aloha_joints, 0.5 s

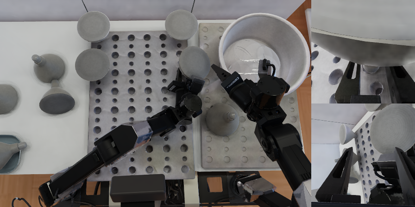R joints 15 79 -60 5 15 64, 344 -195 229, 76 46 -45, -19 -51 -84, 56. L joints -62 149 -102 -33 56 10, 410 -123 58, 98 -8 -20, -14 -93 -34, 31. Camera 126 -9 868, 20 -1 -98, -2 -100 1
[-1.078, 2.605, -1.775, -0.573, 0.982, 0.178, 0.32, 0.269, 1.386, -1.048, 0.095, 0.259, 1.114, 0.57]

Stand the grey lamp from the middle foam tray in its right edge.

[-1.058, 2.598, -1.686, -0.654, 0.957, -0.140, 0.00, 0.269, 1.386, -1.048, 0.095, 0.259, 1.114, 0.59]
